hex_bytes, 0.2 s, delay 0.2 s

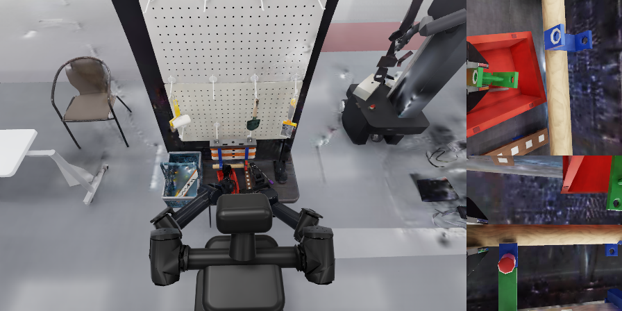R 101 1215 758, -31 1 95, 0 -100 1, 24. L -51 1260 680, -1 74 67, 100 3 -1, 18. Camera 1342, -1 82 57, 100 1 0

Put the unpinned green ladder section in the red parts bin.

800800800800800800FFF7F180180F8187F2809B4F
